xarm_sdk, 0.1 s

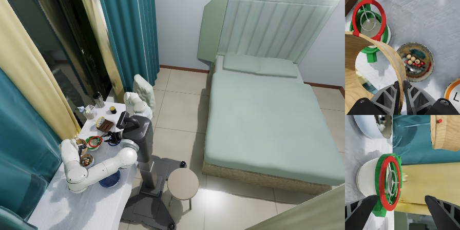R 372 -94 120, 94 24 -23, 25 -3 97, 67. L 456 120 216, 19 -24 -95, -58 75 -31, 3. Camera -374 658 1519, 10 -62 -78, -99 -16 0
right.set_servo_cartesian([371.6, -94.4, 120.3, 103.4, -5.2, 103.2])
right.set_gripper_position(696)
left.set_servo_cartesian([456.2, 120.2, 216.0, -161.8, 0.2, -142.1])
left.set_gripper_position(33)

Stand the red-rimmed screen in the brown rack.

right.set_servo_cartesian([369.8, -94.7, 115.3, 102.1, -4.1, 103.7])
right.set_gripper_position(698)
left.set_servo_cartesian([456.3, 120.1, 216.0, -161.9, 0.2, -142.1])
left.set_gripper_position(0)
